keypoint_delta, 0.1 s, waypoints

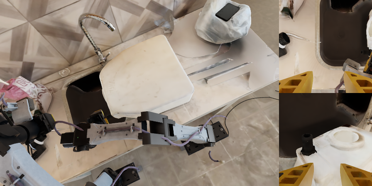R -267 720 175, -6 75 66, -30 -64 71, 32. L -411 528 112, -18 89 42, 91 -1 41, 36. Camera 845, -12 92 37, 99 13 0

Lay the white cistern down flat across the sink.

done
